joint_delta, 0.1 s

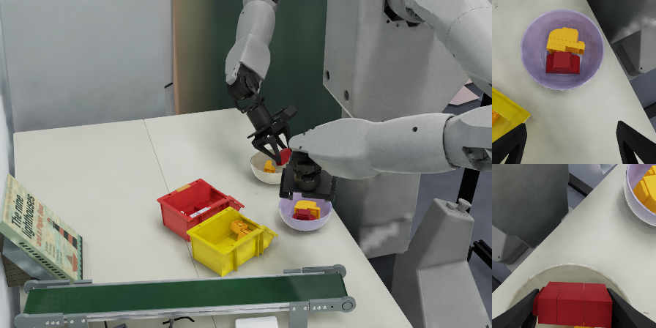R joints -35 -61 80 121 -2 -7 60, 238 -90 84, -40 50 -77, 77 63 0, 55. L joints 43 80 -79 -127 9 8 57, 280 212 149, -24 -47 -85, -89 45 1, 74. Camera 797 1475 1054, -24 -82 -52, -96 28 0

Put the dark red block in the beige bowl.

R503504503491506510499460 L500500500500500500500501
